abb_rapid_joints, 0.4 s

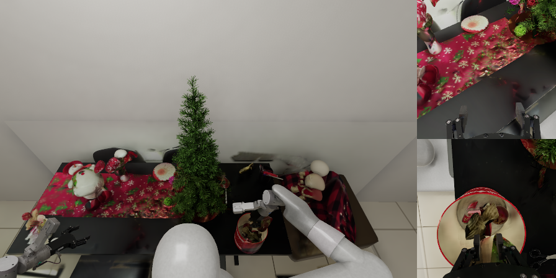R joints -55 109 50 -113 30 31 69, 345 -252 210, 0 23 -97, 100 4 1, 23. L joints 81 51 -84 -97 -53 15 -69, 260 524 292, 70 -42 -57, -52 -85 -1, 71. Camera -73 -36 1238, 69 0 -72, 0 -100 0
T_ROB_R: MoveAbsJ [-54.8,108.6,50.5,-113.4,30.3,31.3,69.0], vmax, fine, tool0;
T_ROB_R: g_MoveTo 23.5;
T_ROB_L: MoveAbsJ [81.1,51.4,-83.7,-96.5,-52.6,14.8,-69.2], vmax, fine, tool0;
T_ROB_L: g_MoveTo 70.6;

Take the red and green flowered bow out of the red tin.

T_ROB_R: MoveAbsJ [-55.0,99.4,47.6,-103.7,20.6,12.9,65.2], vmax, fine, tool0;
T_ROB_R: g_MoveTo 0.0;
